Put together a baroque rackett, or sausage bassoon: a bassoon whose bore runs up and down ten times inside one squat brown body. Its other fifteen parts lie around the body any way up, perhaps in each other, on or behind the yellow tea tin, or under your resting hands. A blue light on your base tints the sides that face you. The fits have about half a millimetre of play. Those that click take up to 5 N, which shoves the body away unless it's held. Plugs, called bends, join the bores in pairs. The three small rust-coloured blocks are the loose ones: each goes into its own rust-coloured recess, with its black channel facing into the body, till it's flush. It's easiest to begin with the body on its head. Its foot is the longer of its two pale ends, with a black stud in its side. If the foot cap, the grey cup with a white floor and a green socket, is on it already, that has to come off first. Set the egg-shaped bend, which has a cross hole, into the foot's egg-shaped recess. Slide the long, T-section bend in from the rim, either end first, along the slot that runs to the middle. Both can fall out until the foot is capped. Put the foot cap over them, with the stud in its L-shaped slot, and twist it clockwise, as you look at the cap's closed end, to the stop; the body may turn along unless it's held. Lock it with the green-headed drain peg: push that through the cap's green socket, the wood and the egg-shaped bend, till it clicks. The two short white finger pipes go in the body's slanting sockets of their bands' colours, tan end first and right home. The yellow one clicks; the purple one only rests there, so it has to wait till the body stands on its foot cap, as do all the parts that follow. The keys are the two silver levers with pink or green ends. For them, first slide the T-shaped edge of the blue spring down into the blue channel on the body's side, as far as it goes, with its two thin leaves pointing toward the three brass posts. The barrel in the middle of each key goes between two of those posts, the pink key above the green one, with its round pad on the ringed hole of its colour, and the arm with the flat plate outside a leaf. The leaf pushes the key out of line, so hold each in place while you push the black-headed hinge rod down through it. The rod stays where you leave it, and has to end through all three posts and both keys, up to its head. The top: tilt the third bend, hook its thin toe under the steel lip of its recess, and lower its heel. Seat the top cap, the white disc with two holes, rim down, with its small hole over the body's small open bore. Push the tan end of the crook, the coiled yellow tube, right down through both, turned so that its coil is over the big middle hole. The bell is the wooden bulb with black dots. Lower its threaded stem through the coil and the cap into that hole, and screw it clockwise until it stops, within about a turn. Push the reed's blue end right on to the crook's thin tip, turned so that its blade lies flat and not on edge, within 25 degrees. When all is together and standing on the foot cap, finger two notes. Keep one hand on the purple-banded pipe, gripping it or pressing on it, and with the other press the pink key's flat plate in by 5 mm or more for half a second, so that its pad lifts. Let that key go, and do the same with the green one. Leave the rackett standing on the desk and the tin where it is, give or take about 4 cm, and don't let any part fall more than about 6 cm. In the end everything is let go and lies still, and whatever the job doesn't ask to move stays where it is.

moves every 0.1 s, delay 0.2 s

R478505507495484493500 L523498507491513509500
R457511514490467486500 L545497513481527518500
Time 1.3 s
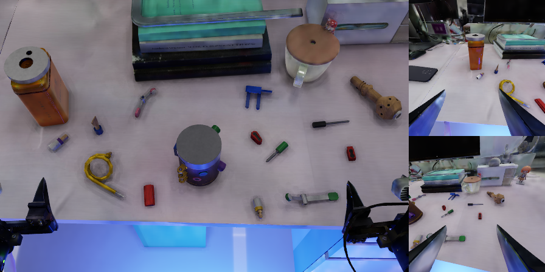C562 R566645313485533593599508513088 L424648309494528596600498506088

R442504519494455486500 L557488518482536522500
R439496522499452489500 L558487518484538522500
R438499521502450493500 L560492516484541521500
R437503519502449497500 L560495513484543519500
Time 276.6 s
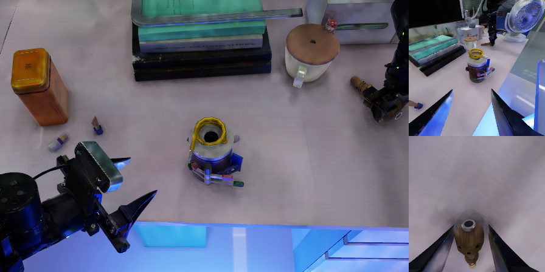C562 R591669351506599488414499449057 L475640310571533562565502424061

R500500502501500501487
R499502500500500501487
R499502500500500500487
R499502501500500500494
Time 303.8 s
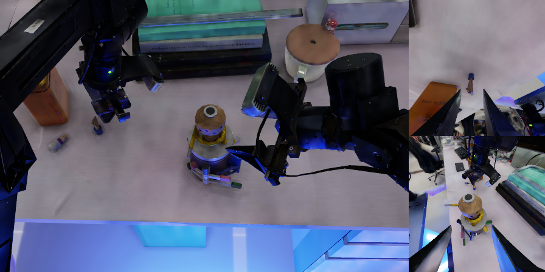C562 R508631325421556526535506593070 L451654347478597490546501411034

R493504504 L498499502
R496499503 L499499502
R498497502
R498498501
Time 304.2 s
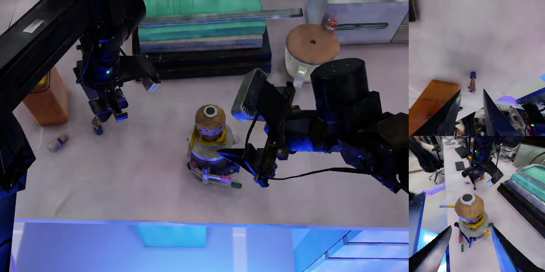C562 R505634326421556526535506594070 L450654347476597491546503411034

R498498501
R498498502
R499498501
hold
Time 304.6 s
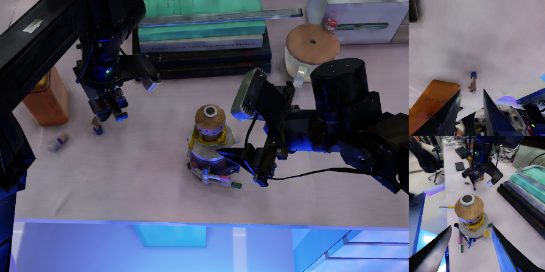C562 R505634326421555526535505594070 L450654348476597491546503411034

hold
hold
L498511498500501500500
L496522497500502500500
L495528498500503499500
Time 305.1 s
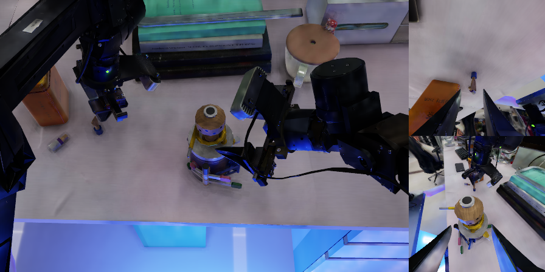C562 R504634326420554527535505594070 L449654347476597491546503411034

L495527500501503499500
L496521501
L498516501
L499509501
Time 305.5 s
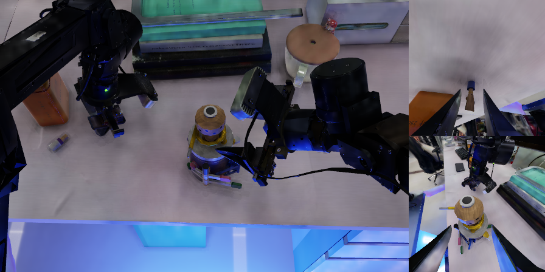C562 R504634326420554527535505594070 L447664346476597490543502410034

L499505501
hold
hold
L500501500500500500494
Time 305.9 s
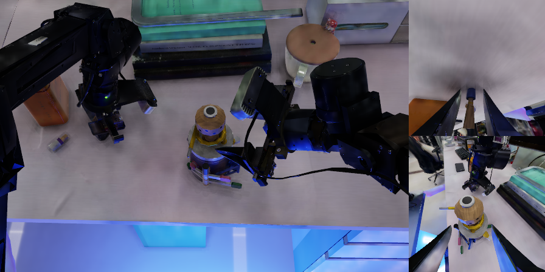C562 R504634326420554527535505594070 L446668346476597491543502410034

L500501500500500500494
L500501500501500500487
L500500500501500500487
L500500501500500500487
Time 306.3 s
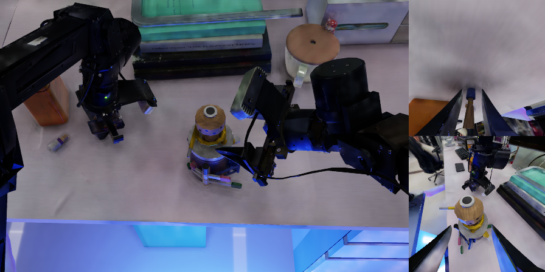C562 R504634326420554527535505594070 L446668345476597491543502410026

L500500501500500500490
L500501500500500500492
L500501499499500500495
L500501498499500500495
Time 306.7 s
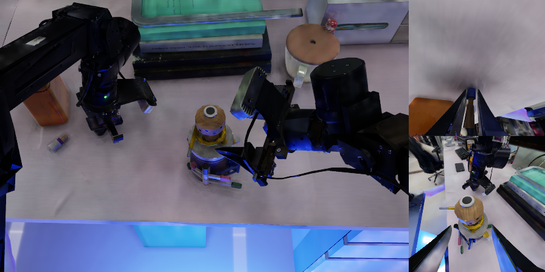C562 R504634326420554527535505594070 L446667346476597493543504410015

L501501499499500500504
hold
hold
hold
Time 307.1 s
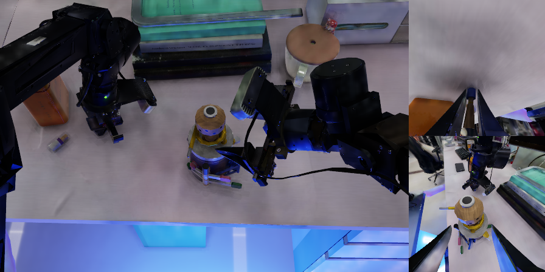C562 R504634326420554527535505594070 L446668346476597492543503410015

hold
R495503502 L500487497
R490506504500500499500 L501474495
R488508506 L508467486511493500500
R488507507 L515464477523485500500
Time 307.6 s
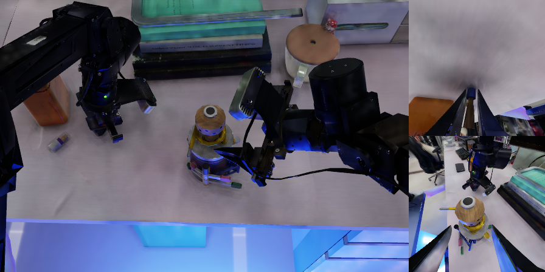C562 R503634326420554526534505594070 L446666345476597491542502409015

R490505507 L523466474535476495500
R491504506 L525470475542470490500
R493503506 L526470475542467482500
R493502505 L527469475541467475500
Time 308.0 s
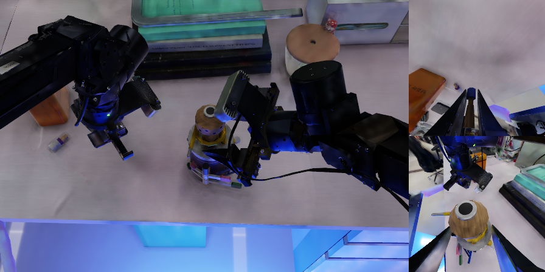C562 R499637327421555526534505594070 L452654333477596514558525422015

R495502505 L528470476537468468500
R496501504 L528470477534469463500
R498501503 L532470478528471458500
R499500503 L536468479525472454500
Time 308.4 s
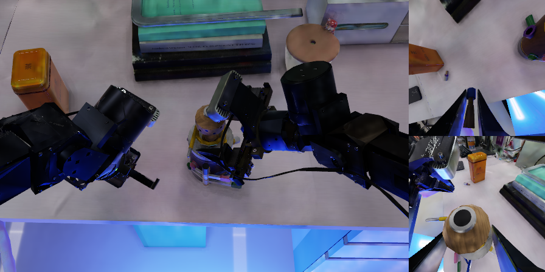C562 R497639328421555526534505594070 L462645319492585551588530464015

R500500503 L543469481519475451500
R500500503 L548469483515477448500
R500499503500500499494 L545473488510479447500
R500500502500500499494 L540476493507482447500
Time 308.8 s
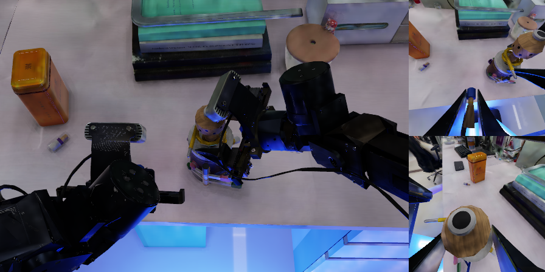C562 R497639328421555526534505594070 L477637308514566573599484495015

R501501500500500499487 L528484503504488464500
R501502500499500499487 L520491511503493482500
R501502500499500500487 L511497515502497493500
R501501500500500500487 L506496516502498496500
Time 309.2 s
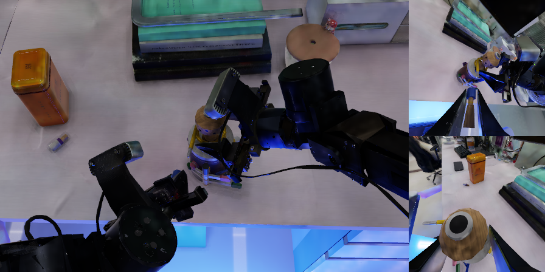C562 R496638329421555526535505594058 L491633305530550581579439508014

R500500499500500500487 L504493511502499496500
R500500500500500500487 L504493505502500497500
R500500500500500500494 L504493503502500497500
R500500500500500500494 L503493503502500497500
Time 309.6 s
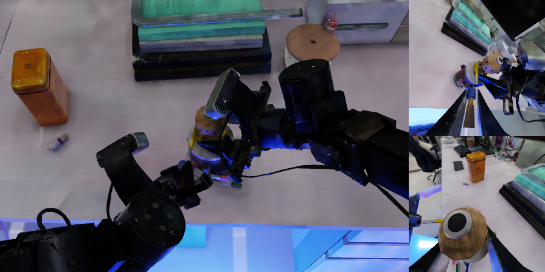C562 R497639329421556526535505594050 L492634309529550582577438510014

R500500500500500500494 L503493502502500497500
R500500500500500500504 L503493502
L501495502
L500497501
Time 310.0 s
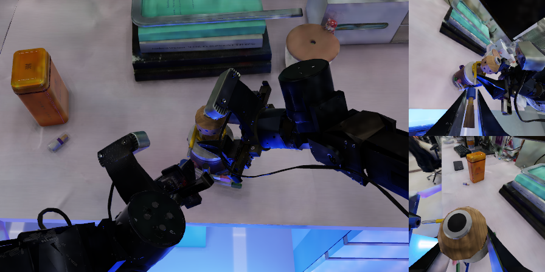C562 R497639329421556526535505594050 L493634310530549582577437509015

L500498501
L500499500
hold
hold
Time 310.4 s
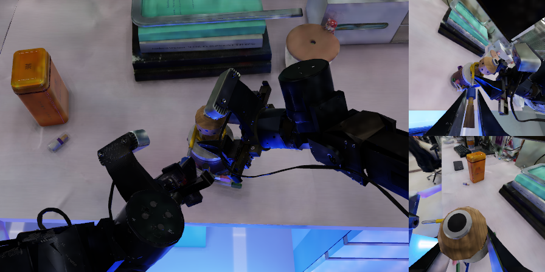C562 R497639329421556526535505594050 L493633310531547583576435509015

L500501502
L500501503499500499500
L501502503499500498500
L503503502499501497500
L502503501
L501503500
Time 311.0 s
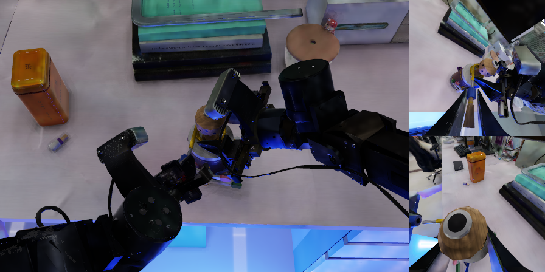C562 R497639329421556526535505594050 L493633311531547583575434509015

L501502499
L501502499
L501502499
L500502500
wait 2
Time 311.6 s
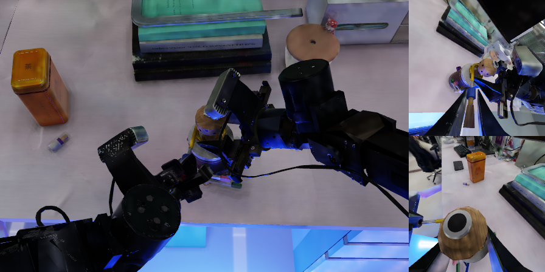C562 R497639329421556526535505594050 L494633311532547582574433509015

hold
L500501500
L500501500
hold
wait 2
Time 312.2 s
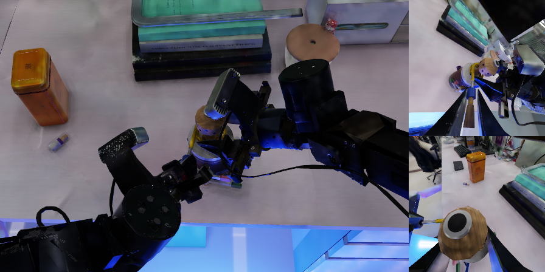C562 R497639329421556526535505594050 L494634311533547582574433509015

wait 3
L501500501
L501501501
L501500502500500501500
L501499503
L501499503
L500500503501500501500
hold
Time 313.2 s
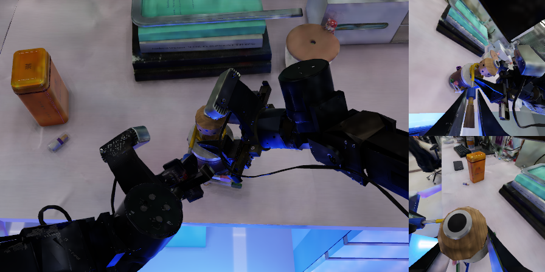C562 R497639329421556526535505594050 L494634312532547582574433509015

hold
hold
hold
L500501502
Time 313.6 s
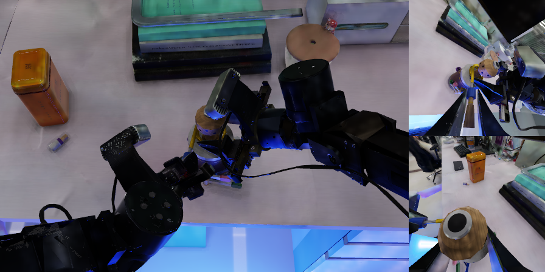C562 R497639329421556526535505594050 L494634312532547582574433509015

L500501503
L501501503
L501501503
L501501504
